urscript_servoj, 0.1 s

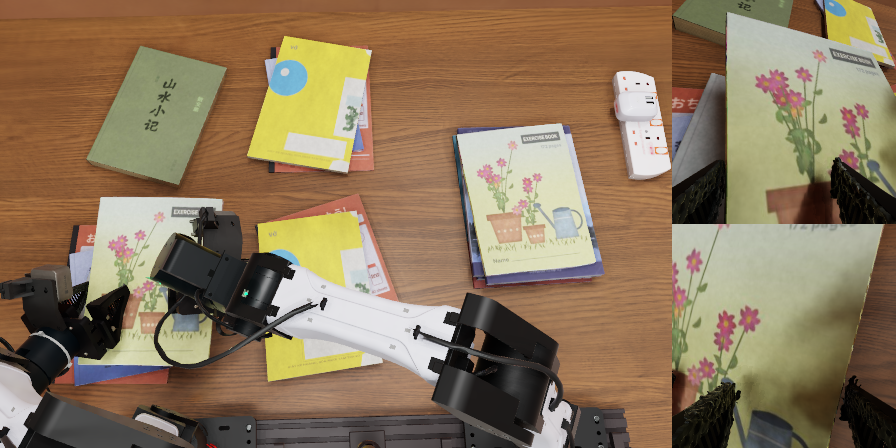R joints 67 117 90 -32 3 63, 216 223 115, 27 48 -83, 14 -88 -46, 58. L joints 65 74 34 -48 58 65, 205 354 118, 77 -33 -54, -17 -93 32, 58. Camera 32 35 897, 32 -1 -95, -3 -100 0
servoj([1.1679, 2.0460, 1.5764, -0.5671, 0.0476, 1.0960]) # right
rq_move(89) # right
servoj([1.1359, 1.2873, 0.5952, -0.8450, 1.0040, 1.1356]) # left
rq_move(91) # left

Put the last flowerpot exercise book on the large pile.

servoj([1.1346, 1.8732, 1.4351, -0.4919, -0.0228, 1.0279]) # right
rq_move(91) # right
servoj([0.9383, 1.0584, 0.4595, -0.7464, 1.0708, 0.7596]) # left
